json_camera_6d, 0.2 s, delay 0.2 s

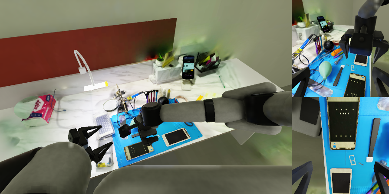R -3 176 656, -1 70 72, -35 -68 65, 89. L -165 153 572, 79 -44 44, 62 57 -54, 90. Base. Camera 721, 0 -70 -72
{"right": {"position": [-0.003, 0.176, 0.656], "rotation": [-0.938, 0.241, -0.249, -0.347, -0.676, 0.651], "gripper": 0.089}, "left": {"position": [-0.165, 0.153, 0.572], "rotation": [0.014, -0.696, -0.718, 0.619, 0.570, -0.540], "gripper": 0.090}, "base": [0.000, 0.000, 0.000]}

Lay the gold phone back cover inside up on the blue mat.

{"right": {"position": [0.004, 0.155, 0.639], "rotation": [-0.938, 0.247, -0.244, -0.347, -0.678, 0.648], "gripper": 0.090}, "left": {"position": [-0.165, 0.153, 0.572], "rotation": [0.015, -0.696, -0.718, 0.618, 0.571, -0.541], "gripper": 0.090}, "base": [0.000, 0.000, -0.001]}
